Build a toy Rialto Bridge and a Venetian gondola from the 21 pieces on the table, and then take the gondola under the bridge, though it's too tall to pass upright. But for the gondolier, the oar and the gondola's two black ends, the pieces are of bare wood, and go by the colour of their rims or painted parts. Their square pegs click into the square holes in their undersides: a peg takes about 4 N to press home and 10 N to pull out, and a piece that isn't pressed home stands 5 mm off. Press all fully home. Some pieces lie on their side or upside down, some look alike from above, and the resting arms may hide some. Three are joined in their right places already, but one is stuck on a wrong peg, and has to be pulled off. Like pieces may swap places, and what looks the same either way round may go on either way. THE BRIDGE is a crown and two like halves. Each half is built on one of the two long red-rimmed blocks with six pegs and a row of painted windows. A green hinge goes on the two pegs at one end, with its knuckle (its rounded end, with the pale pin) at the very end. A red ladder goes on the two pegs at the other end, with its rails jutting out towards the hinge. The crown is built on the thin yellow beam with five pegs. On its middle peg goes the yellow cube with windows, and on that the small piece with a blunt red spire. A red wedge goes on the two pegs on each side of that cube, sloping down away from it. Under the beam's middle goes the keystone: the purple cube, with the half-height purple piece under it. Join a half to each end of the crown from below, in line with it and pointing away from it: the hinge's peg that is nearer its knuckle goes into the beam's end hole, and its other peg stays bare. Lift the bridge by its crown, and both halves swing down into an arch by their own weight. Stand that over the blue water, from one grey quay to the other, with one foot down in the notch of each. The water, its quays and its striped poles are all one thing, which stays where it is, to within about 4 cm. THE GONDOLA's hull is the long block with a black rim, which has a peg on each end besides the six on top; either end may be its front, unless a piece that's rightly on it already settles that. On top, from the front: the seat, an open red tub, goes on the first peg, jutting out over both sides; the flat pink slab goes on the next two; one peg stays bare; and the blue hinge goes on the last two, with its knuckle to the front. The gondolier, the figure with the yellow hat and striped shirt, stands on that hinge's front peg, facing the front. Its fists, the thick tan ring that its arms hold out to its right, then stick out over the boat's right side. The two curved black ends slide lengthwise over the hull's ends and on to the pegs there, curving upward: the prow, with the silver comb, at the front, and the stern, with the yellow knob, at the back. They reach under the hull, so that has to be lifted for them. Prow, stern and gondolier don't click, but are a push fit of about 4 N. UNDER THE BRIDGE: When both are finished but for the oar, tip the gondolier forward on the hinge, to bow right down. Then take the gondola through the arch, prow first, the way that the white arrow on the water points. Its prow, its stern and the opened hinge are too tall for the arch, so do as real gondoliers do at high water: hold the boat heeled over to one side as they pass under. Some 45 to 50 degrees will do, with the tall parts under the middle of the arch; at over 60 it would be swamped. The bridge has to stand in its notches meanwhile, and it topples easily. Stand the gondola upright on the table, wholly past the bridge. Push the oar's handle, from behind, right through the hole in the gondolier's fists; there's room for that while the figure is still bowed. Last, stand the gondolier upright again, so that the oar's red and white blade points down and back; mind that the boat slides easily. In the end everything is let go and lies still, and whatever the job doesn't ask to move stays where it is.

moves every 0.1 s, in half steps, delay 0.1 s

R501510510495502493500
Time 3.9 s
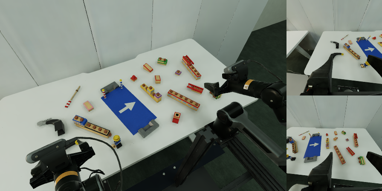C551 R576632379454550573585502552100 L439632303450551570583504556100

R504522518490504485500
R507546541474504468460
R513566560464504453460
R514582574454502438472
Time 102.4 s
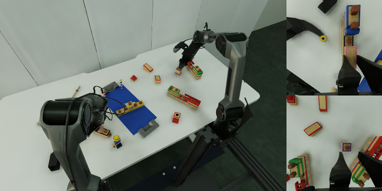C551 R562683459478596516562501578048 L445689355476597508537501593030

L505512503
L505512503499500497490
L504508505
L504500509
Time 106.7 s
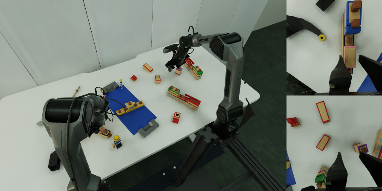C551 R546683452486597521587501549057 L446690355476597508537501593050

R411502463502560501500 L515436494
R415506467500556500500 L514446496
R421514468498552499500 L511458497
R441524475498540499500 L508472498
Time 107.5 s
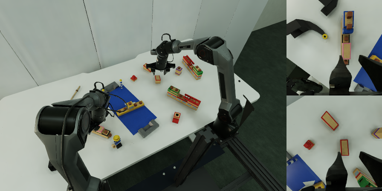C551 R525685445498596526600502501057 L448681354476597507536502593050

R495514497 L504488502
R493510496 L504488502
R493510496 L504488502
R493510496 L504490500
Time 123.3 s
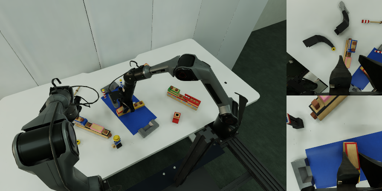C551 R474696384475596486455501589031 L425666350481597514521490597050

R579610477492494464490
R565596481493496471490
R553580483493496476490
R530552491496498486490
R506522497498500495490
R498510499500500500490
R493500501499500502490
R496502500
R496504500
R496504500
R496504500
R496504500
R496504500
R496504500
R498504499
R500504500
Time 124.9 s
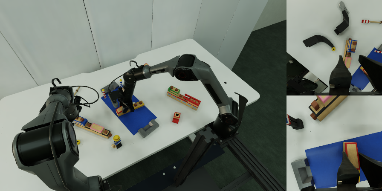C551 R473696384474596486455501589031 L425666350481597514521490597050

R500504500
R500504500
R500504500
R500504500
R500504500
R500504500
R500504500
hold
R500500500
R501496503
R501496503500500500519
R501496503500500500519
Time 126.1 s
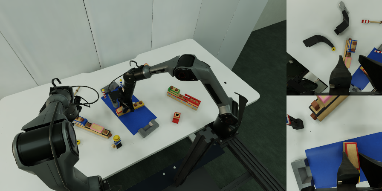C551 R473696384474596486455501589032 L425666350481597514521490597050

R502496501500500500516
R501490503
R500488504
R501488503
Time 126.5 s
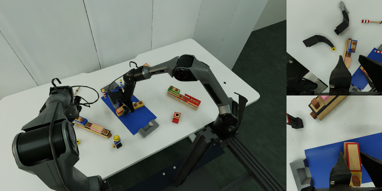C551 R473697384475596485454502589048 L425666350481597514521490597050

R500486504
R504478505
R506468506
R516446513502504501500
R522426521502506501500
R539414546501518503508
R553416565501526503508
R569432599501542503505
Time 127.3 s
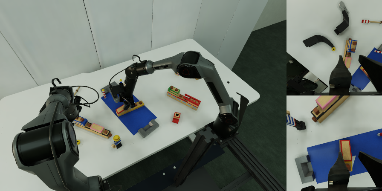C551 R475688388471595487458500591054 L425666350481597514521490597050

R578446620502552505500
R583462636502560508500
R581468644502564513500
R577474647504564514500
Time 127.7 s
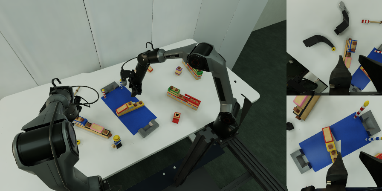C551 R487682408466594496484499599056 L425666350481597514521490597050

R577476647503566515500
R576480644503566515500
R577484642503566515500
R577490642503564515500
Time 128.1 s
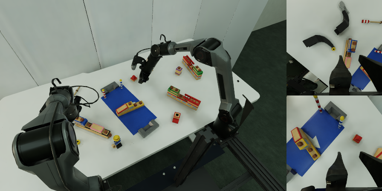C551 R500681435460591513525497597056 L425666350481597514521490597050

R576498644501564514500
R568508635501560514500
R558512623501556514500
R540512595501542510500
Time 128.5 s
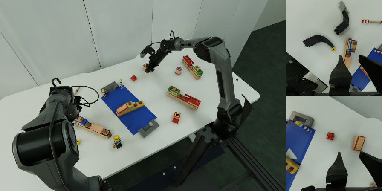C551 R510684455461588526552499585056 L425666350481597514521490597050

R524512572502532508500
R510506544502518505500
R504500525504508502500
R502492513
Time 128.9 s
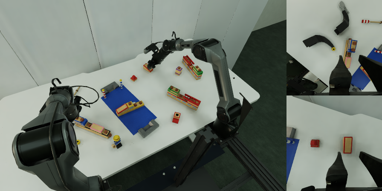C551 R514689466462587532566501576056 L425666350481597514521490597050

R502486508
R503484506
R503482506
R503482506
R503484506
R503484506
R503484506
R504484505
R504482505
R504484505
R504484505
R504484505
R504484505
R504484505
R503484504
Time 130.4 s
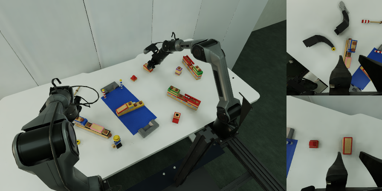C551 R514690467462587532566501575056 L425666350481597514521490597050

R503484504
R501486503
R501488503
R501490503
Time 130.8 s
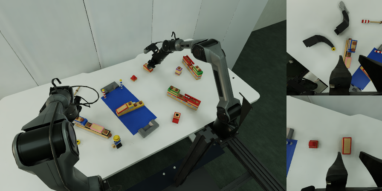C551 R514689467462587533566500575056 L425666350481597514521490597050

R501490503
R500490500
R500490500
R500490500
R500490500
R498496504
R497502505
R492514511
R487530516499502502500
R483546518
R481552517
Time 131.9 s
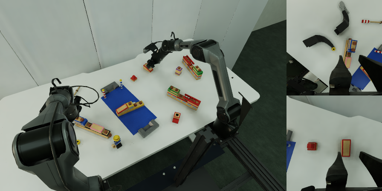C551 R513690470462586534566500575056 L425666350481597514521490597050

R481546515
R482538513
R485526507
R488516505
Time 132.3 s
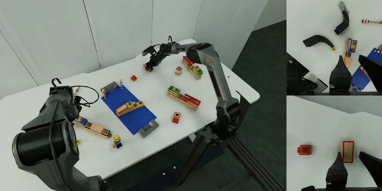C551 R511698472462586533567500574056 L425666350481597514521490597050

R491510500500500500460
R492506498500500500460
R493504496500500500460
R493504496500498500469
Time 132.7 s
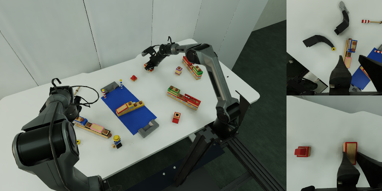C551 R511699473462586534568501574031 L425666350481597514521490597050

R493506496500498500469
R493506496500498500469
R492496493
R490488492
R487478470498486499490
R483466447498476499490
R477464405499456497490
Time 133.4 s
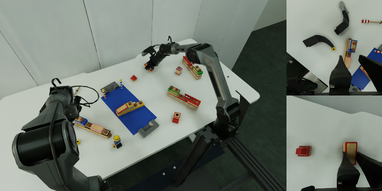C551 R511696471461586532564500577031 L425666350481597514521490597050

R468468371498442499490
R461476342498430499490
R459482329498422499490
R458484322500420500490
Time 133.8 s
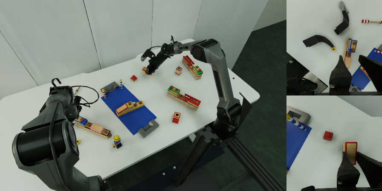C551 R507692453455587520540499592031 L425666350481597514521490597050

R460484319499418502490
R460482319497418501490
R464482321497418501490
R468486330496424500490
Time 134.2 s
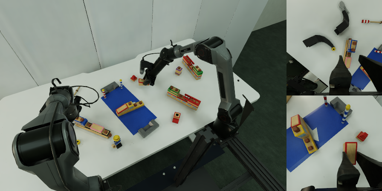C551 R502689426450587500497498600031 L425666350481597514521490597050

R472492339496430500490
R477500371496448500490
R481504396496462500490
R488506434496478500490
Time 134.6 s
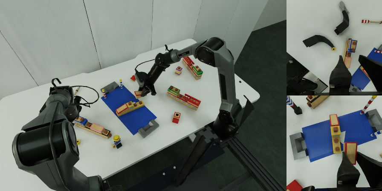C551 R497688402454587482460498592031 L425666350481597514521490597050

R493508458496488500490
R497504473496494500490
R498504478
R499504481
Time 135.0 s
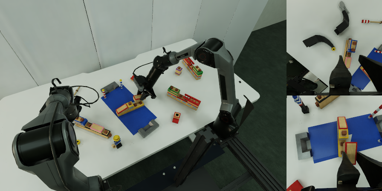C551 R496688399455587480456498590031 L425666350481597514521490597050

R501504482
R501504482
R501502482
R498502483
R498502483
R498502483
R500502484
R500502484
R500502484
R499502486
R499502486
R499502486
R499502486
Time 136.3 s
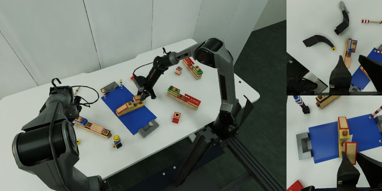C551 R496689398455587480456498590031 L425666350481597514521490597050

R500502487
R500502488
R500502488
R500500488
R500500488
R500502488
R499502490
R499500490
R500500488
R499502486
R497506485496498500490
R496506482493498501490
R496508482493498501490
R494510481494498499490
R495512479495498497490
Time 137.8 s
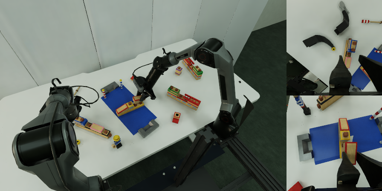C551 R496689398454586479456499590031 L425666350481597514521490597050

R494512481
R493510483
R494508485
R495506488
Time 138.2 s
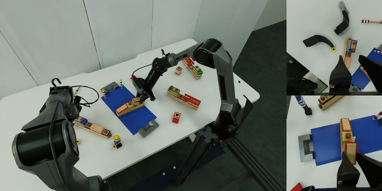C551 R495689396455586478455500589031 L425666350481597514521490597050

R498506492
R497506494
R497506494
R498506495
R498506495
R498506495
R497504494
R497504494
R498506495
R498506495
R497504494
R497504494
R497504494
R498506495
R498506495
R498504495
R498502495
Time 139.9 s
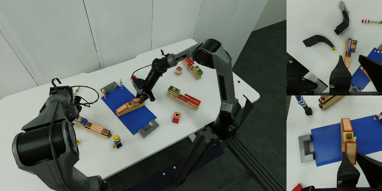C551 R495690395456587477455501589031 L425666350481597514521490597050

R498502495
R497502496
R497502496
R497502496
R497502496
R497502496
R497500496
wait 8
R501504498
R501506498
R504512497
R506518497499498497490
R510522494
